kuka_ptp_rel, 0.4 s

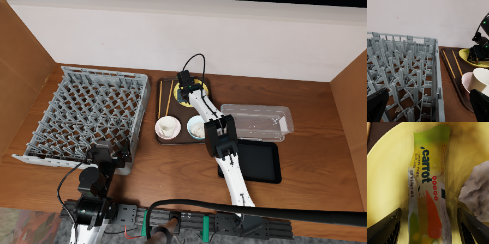R joints 26 156 135 -40 11 17, 583 -5 22, 51 5 -86, 10 -100 0, 62. L joints -3 1 0 -10 -1 -5, 242 246 176, 99 0 -15, 1 -100 7, 91. Camera 4 -24 849, 46 3 -89, 8 -100 1

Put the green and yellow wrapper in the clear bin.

R: PTP_REL {A1 0.06, A2 -0.25, A3 -0.83, A4 0.53, A5 0.06, A6 0.19}
R: GRIP(51.7)
